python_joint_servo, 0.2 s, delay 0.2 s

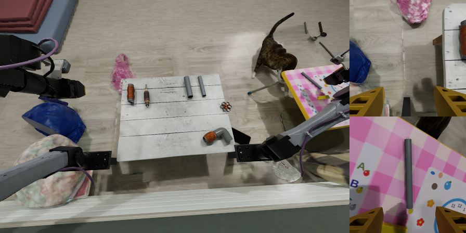R joints -55 146 143 -68 -17 -85, 357 -834 97, 41 -9 -91, 47 -83 30, 52. L joints -5 65 61 -62 -3 -5, 255 385 182, 40 1 -92, 1 -100 -1, 50. Camera -24 14 615, 34 -4 -94, -5 -100 2
right.servo_j([-0.964, 2.550, 2.494, -1.191, -0.289, -1.487])
right.gripper.move(0.052)
left.servo_j([-0.082, 1.143, 1.060, -1.076, -0.044, -0.082])
left.gripper.move(0.050)

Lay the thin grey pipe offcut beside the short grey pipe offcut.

right.servo_j([-0.964, 2.647, 2.420, -1.017, -0.321, -1.496])
right.gripper.move(0.053)
left.gripper.move(0.051)
